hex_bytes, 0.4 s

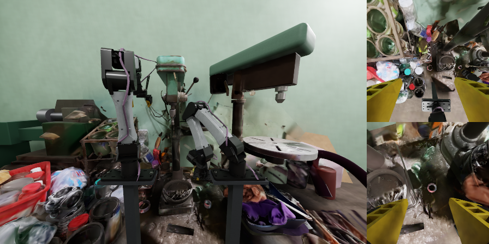R 134 447 637, 20 84 50, 94 -2 -35, 76. L -273 -25 691, -2 89 46, 100 1 3, 94. Camera 655, 0 12 99, 100 0 0

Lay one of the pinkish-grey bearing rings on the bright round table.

6BF8309DF7BD815857313800800800800800800000
